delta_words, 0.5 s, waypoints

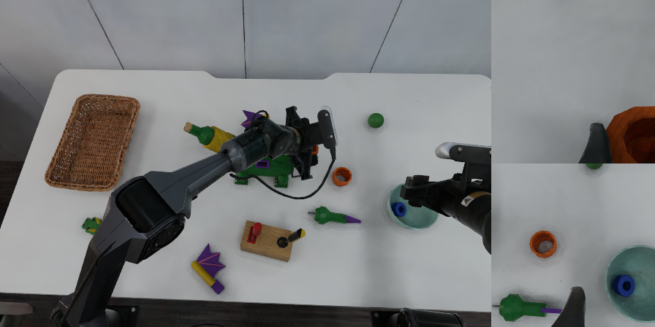R 330 584 240, 3 79 61, 99 4 -10, 74. L 137 710 398, 49 79 38, 19 33 -93, 58. Camera 855, -2 90 44, 100 3 0

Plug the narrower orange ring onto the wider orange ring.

R right 0 tipaway 0 open 1 L down 1 near 1 tipleft 1 open 13
